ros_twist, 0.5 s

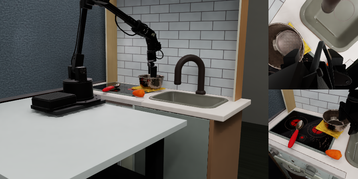R 312 -96 91, 13 -3 -99, -73 -68 -8, 54. Camera -651 -768 247, 77 61 -19, 62 -78 0

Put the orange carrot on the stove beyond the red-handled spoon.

twist: {linear: {x: -0.086, y: 0.013, z: -0.036}, angular: {x: 0.10, y: 0.15, z: -1.26}}
gripper: {position: 0.054}
